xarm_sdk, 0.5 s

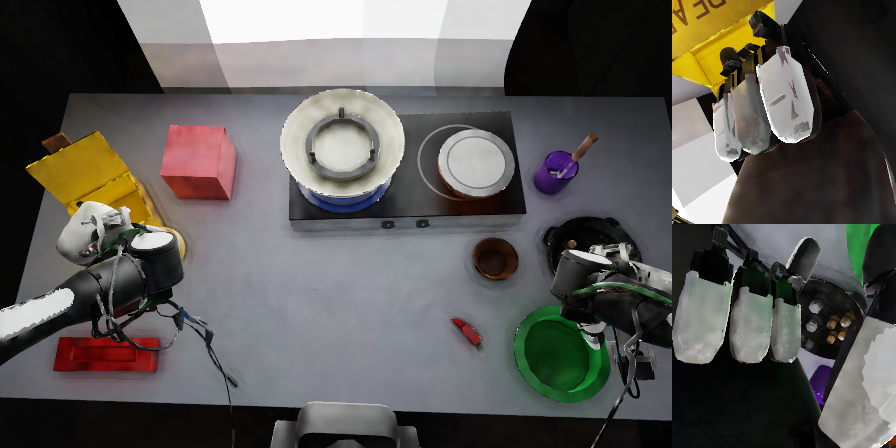R 278 -394 74, -8 18 -98, -39 90 20, 37, tips 44 103 67, 46 40 74, 26 75 5, 39 74 -10, 51 73 -28. L 419 349 90, 43 -17 -89, 29 95 -4, 90, tips 12 -131 78, 14 -14 82, 18 -73 13, 35 -73 3, 51 -72 -7. Camera 150 -8 870, 36 4 -93, 2 -100 -4
right.set_servo_cartesian([278.3, -394.0, 73.9, 168.3, -0.3, -156.6])
right.set_gripper_position(328)
right.move_thumb(43.7, 103.1, 67.2)
right.move_index(46.5, 39.6, 73.6)
right.move_middle(25.7, 74.6, 4.9)
right.move_ring(39.1, 74.2, -9.8)
right.move_little(51.4, 73.0, -27.9)
left.set_servo_cartesian([418.7, 349.1, 90.1, -177.2, 27.5, 164.2])
left.set_gripper_position(802)
left.move_thumb(12.4, -131.1, 77.8)
left.move_index(14.4, -14.4, 81.6)
left.move_middle(17.5, -73.0, 13.2)
left.move_ring(34.6, -72.6, 2.8)
left.move_little(51.3, -71.7, -7.1)

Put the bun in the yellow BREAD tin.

right.set_servo_cartesian([278.3, -394.1, 74.0, 168.4, -0.3, -156.6])
right.set_gripper_position(374)
right.move_thumb(43.7, 102.6, 67.1)
right.move_index(46.5, 40.3, 73.5)
left.set_servo_cartesian([418.5, 345.1, 74.9, -174.9, 25.5, 177.4])
left.set_gripper_position(850)
left.move_thumb(12.5, -130.8, 77.9)
left.move_index(14.5, -15.0, 81.6)
